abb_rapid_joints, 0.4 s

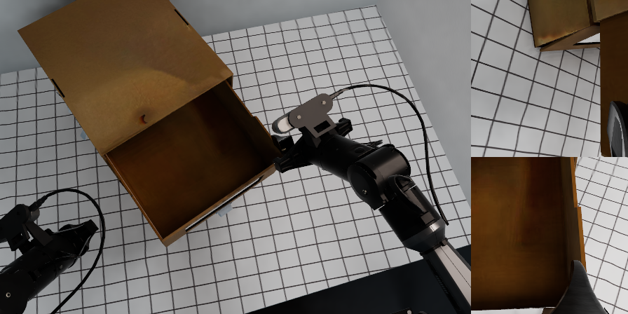R joints 19 79 -79 8 46 -3, 377 -151 299, 67 29 -68, 35 -93 -5, 47. L joints -1 68 -58 -29 54 -8, 300 229 240, 54 -35 -76, 21 -82 53, 0. Camera 85 11 968, 37 -8 -92, -22 -98 0
T_ROB_R: MoveAbsJ [18.5,79.0,-78.7,7.6,45.7,-3.4], vmax, fine, tool0;
T_ROB_R: g_MoveTo 46.9;
T_ROB_L: MoveAbsJ [-0.6,68.0,-58.4,-29.3,54.4,-8.5], vmax, fine, tool0;
T_ROB_L: g_MoveTo 0.0;

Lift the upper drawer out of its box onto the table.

T_ROB_R: MoveAbsJ [21.2,90.1,-92.8,5.0,50.7,-2.2], vmax, fine, tool0;
T_ROB_R: g_MoveTo 46.3;
T_ROB_L: MoveAbsJ [1.8,77.9,-69.4,-37.5,63.2,-11.0], vmax, fine, tool0;
